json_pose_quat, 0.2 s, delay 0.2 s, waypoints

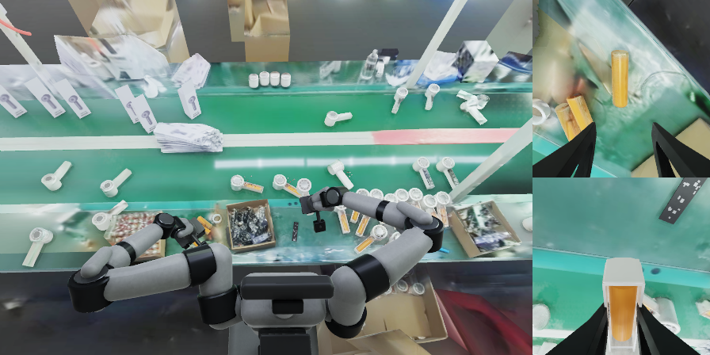R 404 -139 107, 34 7 -94, -21 98 0, 23. L 261 316 106, -1 0 -100, -69 73 1, 46. Camera -100 47 1196, 51 -1 -86, -1 -100 1
{"right": {"position": [0.404, -0.139, 0.107], "rotation": [0.174, -0.102, 0.979, 0.020], "gripper": 0.023}, "left": {"position": [0.261, 0.316, 0.106], "rotation": [0.002, 0.370, -0.929, -0.002], "gripper": 0.046}}

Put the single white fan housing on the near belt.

{"right": {"position": [0.439, -0.139, 0.103], "rotation": [0.174, -0.071, 0.982, 0.009], "gripper": 0.000}, "left": {"position": [0.262, 0.317, 0.107], "rotation": [0.000, 0.370, -0.929, -0.001]}}
